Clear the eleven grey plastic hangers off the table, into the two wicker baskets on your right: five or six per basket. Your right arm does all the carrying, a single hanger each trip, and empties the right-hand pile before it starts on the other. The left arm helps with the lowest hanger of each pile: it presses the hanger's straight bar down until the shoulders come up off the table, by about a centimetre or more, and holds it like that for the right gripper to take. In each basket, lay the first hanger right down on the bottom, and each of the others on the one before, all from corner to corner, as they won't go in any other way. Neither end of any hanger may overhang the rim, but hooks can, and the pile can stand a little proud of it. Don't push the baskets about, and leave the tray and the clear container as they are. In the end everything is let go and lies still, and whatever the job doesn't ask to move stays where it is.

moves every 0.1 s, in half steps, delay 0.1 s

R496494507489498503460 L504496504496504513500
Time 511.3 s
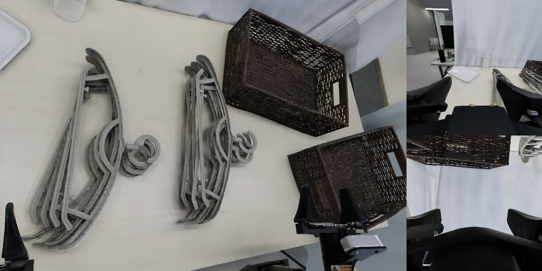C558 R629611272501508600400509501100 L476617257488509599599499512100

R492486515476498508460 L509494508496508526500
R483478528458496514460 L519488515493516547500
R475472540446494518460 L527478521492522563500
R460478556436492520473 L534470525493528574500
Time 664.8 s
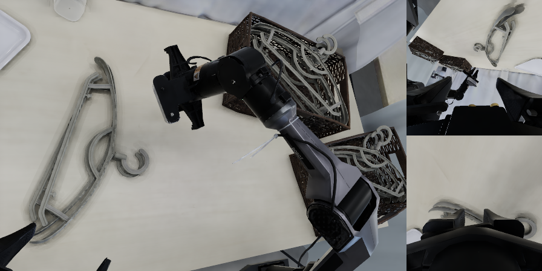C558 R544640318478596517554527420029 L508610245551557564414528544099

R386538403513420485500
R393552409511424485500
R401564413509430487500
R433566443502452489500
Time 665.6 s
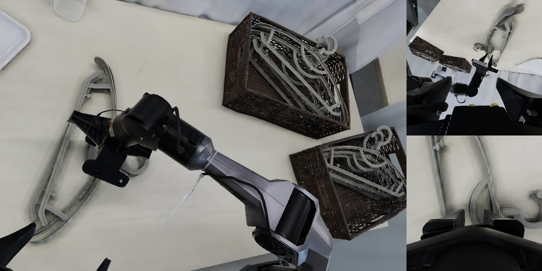C558 R518658294482598509594519471029 L508610245551557564414528544099

R497492506
R497494506
R500496506
R502496504
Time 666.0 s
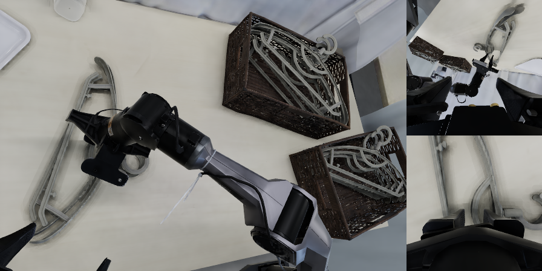C558 R518658294481598509594520472029 L508610245551557564414528544099

R503498503
hold
hold
hold
hold
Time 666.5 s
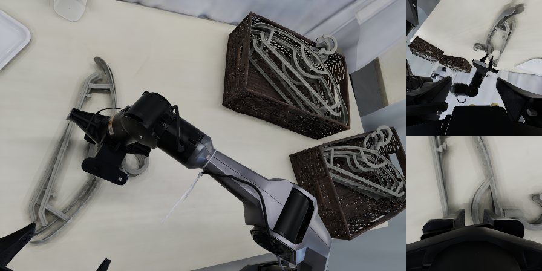C558 R518658295482598509594520471029 L508610245551557564414528544099

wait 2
R499510501
R496524502500502497500
R494532503
R494536503
R493532502500500497500
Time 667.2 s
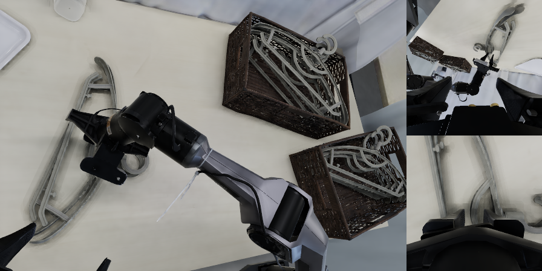C558 R518661295483598508594519471029 L508610245551557564414528544099

R492526503
R492520503
R493516502
R492510503
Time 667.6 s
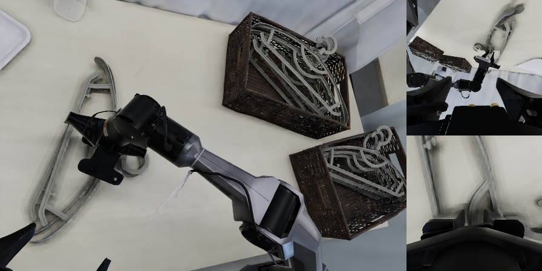C558 R518665295485599507594517471029 L508610245551557564414528544099

R492506503
R493504502
R493502502
R493502502
R493502502
R494502500
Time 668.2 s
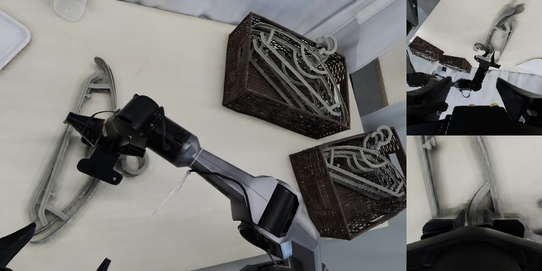C558 R518666296484598508594517471029 L508610245551557564414528544099

R496502499
hold
hold
hold
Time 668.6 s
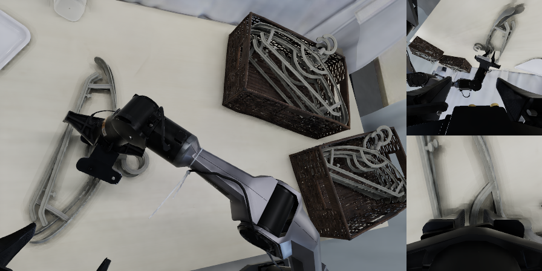C558 R517666296484598509594518471029 L508610245551557564414528544099

hold
R500502497499500499470
R500502497499500499470
R500502497499500499485
R501500499499500499490
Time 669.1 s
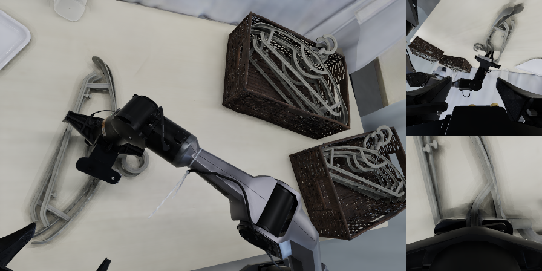C558 R517666296484598509594518470011 L508610245551557564414528544099

R501500499500500500490
R501500499500500500490
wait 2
R503488497
R501476499
R500460500501500501490
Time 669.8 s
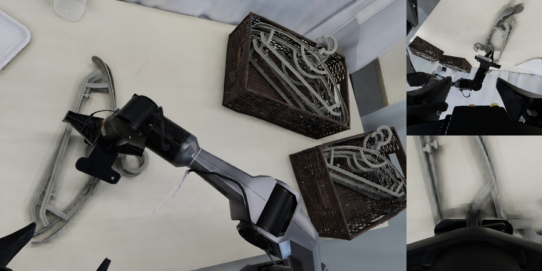C558 R517666296484598509594518470011 L508610245551557564414528544099

R500444500503500506490
R496418502508500510490
R494402503511500515490
R496426502508500510490
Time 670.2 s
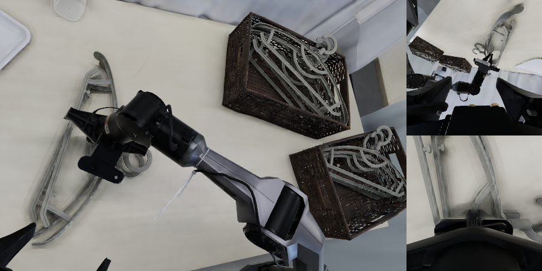C558 R517658296482598510593520471011 L508610245551557564414528544099

R499458501505500507490
R501482501
R500488503
R500488503
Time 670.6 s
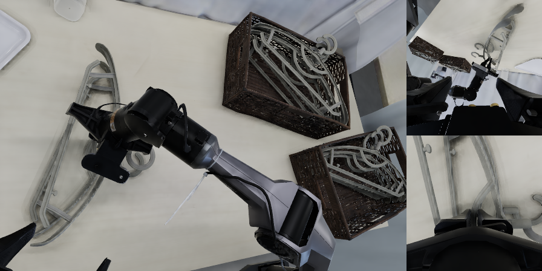C558 R517653296479597512593523471011 L508610245551557564414528544099

R500486503
R497486503
R499490501
R500496503
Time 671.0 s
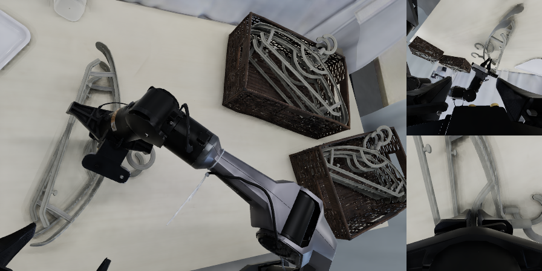C558 R517652296479597512593524471011 L508610245551557564414528544099

hold
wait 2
R512488522500512503490
R528476544499526504490
R558458576499548510490
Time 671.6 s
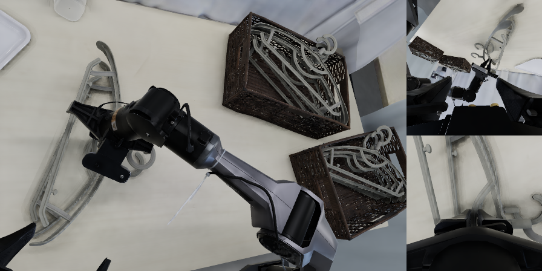C558 R517651297478597513592525469011 L508610245551557564414528544099

R582446603498566514490
R604438618498576517490
R614440619497580519490
R622442610497582519490
